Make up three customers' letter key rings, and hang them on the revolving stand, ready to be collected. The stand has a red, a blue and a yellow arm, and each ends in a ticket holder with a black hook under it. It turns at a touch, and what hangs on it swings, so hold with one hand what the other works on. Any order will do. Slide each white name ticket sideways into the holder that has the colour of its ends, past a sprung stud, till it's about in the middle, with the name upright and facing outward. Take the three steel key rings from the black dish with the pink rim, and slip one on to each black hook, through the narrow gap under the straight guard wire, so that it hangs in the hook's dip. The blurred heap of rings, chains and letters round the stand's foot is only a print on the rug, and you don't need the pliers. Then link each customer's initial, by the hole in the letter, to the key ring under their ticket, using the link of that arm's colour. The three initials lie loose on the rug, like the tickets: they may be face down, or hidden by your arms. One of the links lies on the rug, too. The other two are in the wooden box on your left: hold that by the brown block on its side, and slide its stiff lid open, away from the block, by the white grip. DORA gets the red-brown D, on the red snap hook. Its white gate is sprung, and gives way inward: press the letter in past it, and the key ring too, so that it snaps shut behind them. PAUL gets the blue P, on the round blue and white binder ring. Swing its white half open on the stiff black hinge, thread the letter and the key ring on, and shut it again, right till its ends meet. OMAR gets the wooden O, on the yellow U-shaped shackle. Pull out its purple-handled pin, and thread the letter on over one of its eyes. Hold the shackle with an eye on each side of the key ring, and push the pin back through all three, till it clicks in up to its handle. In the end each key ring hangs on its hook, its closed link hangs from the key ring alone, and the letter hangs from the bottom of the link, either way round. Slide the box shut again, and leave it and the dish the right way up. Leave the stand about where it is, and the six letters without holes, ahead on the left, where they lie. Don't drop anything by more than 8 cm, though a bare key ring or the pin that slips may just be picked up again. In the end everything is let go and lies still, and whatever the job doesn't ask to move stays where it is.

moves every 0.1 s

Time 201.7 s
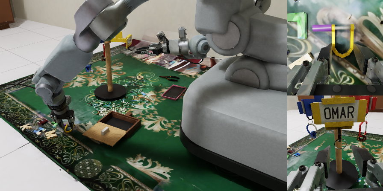C528 R490612568404515523523499597037e637561589 L420673492501594533600500495034e476543433

R507499497
R509500497
R509500497
R508500497
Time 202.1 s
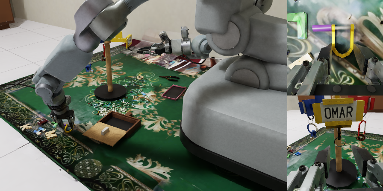C528 R493612567404515523524499597037e638560589 L420673492501594533600500495034e476543433

R506500497
R503500498
hold
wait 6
L501487500
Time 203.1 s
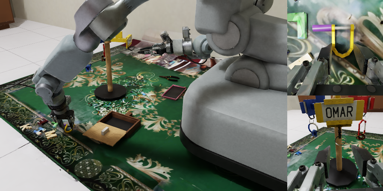C528 R494612566404515523523499597037e639559589 L420673492501594533600500495034e476543433

L501474499
L510472510504501500490
L522478523507502500490
L528485524507503499490
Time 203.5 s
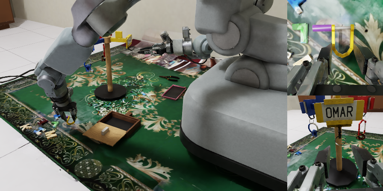C528 R494612566404515523523499597037e639559589 L425663495502593537600500495034e477537424

L528487523507502499490
L527488524508501499490
L531489526509502499490
L519493517505502499490
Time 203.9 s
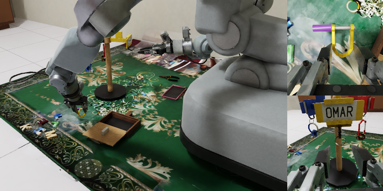C528 R494612566404515523523499597037e639559589 L435659503504589546600499493034e479535418

L519495516505502499490
L522493521507501499490
L531492525508501499490
L531493525508502499490
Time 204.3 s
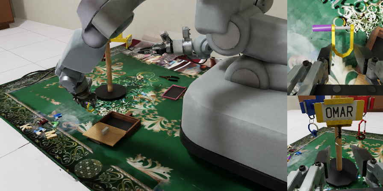C528 R494612566404515523523499597037e639559589 L444657511505584554600499492034e481536416

L532493526509502499490
L531494526509501499490
L521497517505501499490
R501508500499501495491 L520497517505501499490
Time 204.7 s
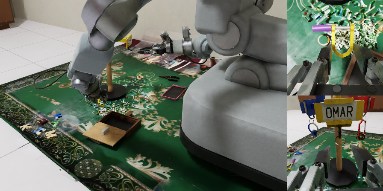C528 R494612566404517524524499597036e639559589 L454655518507579561600499490034e483537415

R502516500499501490491 L523495521507501499490
R502517499500500489494 L532496526508502499490
R500508500500500494500 L520497517505501499490
R499508501500500495500 L521498516505501499490
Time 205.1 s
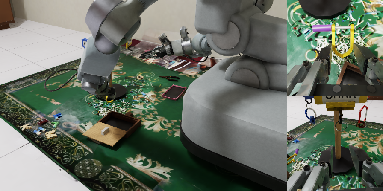C528 R495618566407528524524497597029e639559589 L462654525509574567599498489034e485540415

R501514501500500491500 L524497520507501499490
R500516501500500489500 L533498526508502499490
R498506501500500495500 L521499516505501499490
R498507501500501495500 L521499515505501499490e509511502
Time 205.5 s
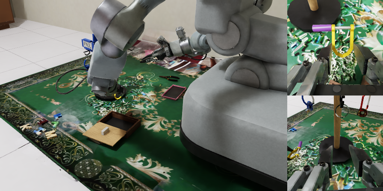C528 R496624565411540523523494597029e638559589 L471654532510568573599498487034e487543416

R500514501499501491500 L524498520507501499490
R499516500499500489500 L532499526508502499490
R498507502500500494500 L518500516505501500490
R498507501500500495500 L517501514505500499490
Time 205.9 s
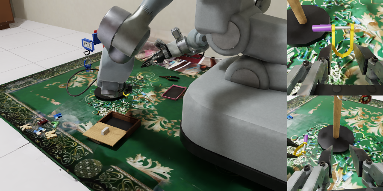C528 R498631565418552523522491597029e636561589 L481654540512560579599499486034e491548418

R500514501500501491500 L522502518506501499490
R499516501500501489500 L532502524508502499490
R498508502500500495500 L519501515505501499490
R498508503500500495500 L518504513504500499490
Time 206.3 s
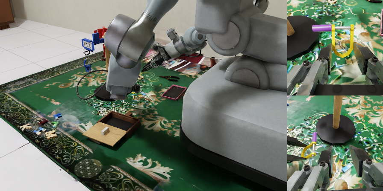C528 R498637565425561523521489597029e633563588 L489654547514553583599499484034e494553421

R501516502500501490500 L521504519506500500490
R499515502500501490500 L530504522507501499490
R497508502500500495500 L519504513504501499490
R498508503500501495500 L513505510503501499490
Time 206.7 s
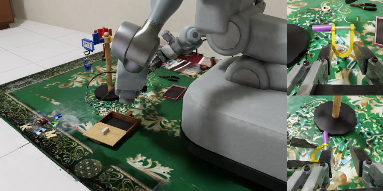C528 R499643564433570523520487597029e630565587 L498656553515547587599499483034e498558426

R500509502500501494500 L512504511504501500490
R498507502500500496500e488501506 L515504512504501500490
R499506503500500497500e488499509 L511504508503500499490
R499505502500500497500 L509503506
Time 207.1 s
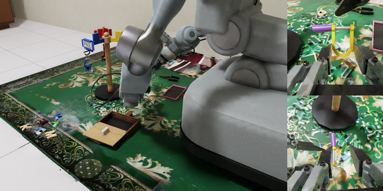C528 R500646565437574523519486597029e626565588 L502657557516542589598499482034e500562429

R499505501500500497500 L507503506502500500490
R499504500500500498500 L507502506
R499503501500500498500e490499508 L507502505502500500490
R499503501500501497500e488498510 L506501505
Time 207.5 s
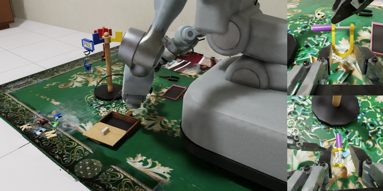C528 R500648564440577523519486597029e624565589 L505658559516540590598500482034e501563431

R497502502 L506502505502501500490
R498502501 L504501504
L502501502
L500499502
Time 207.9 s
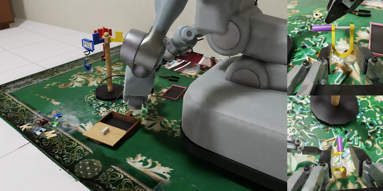C528 R500648565441577524519485597029e622565590 L506659560517539590598500482034e502564432

L500498502
L500498502
L500498502
L500498502
L500498502
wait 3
R495507502501500500500
R490515504502500500500
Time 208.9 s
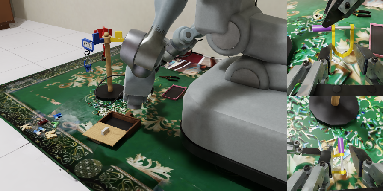C528 R498650565441577524519484597029e621566590 L506658560517539591598500482034e502564432

R489516505
R491513505
R495507503501500500471e490499505
R498502501501500500471e493498506
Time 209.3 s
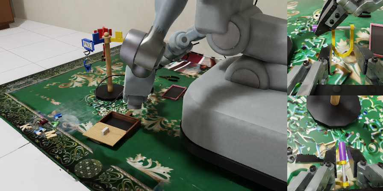C528 R495654566441577525519484597019e617567589 L506658560517539591598500482034e502564432

R500500501501500500482
R501500500500500500492
R501500500500500500492
R501500500500500500492
R496500500
R492500501
R490500501
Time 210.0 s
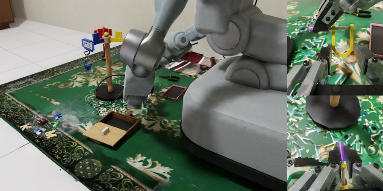C528 R494654567441576525519483597010e615567590 L506658560517539591598500482034e502564432

R491500501
R493500501e488498507
R492500502e487497509
R492499502
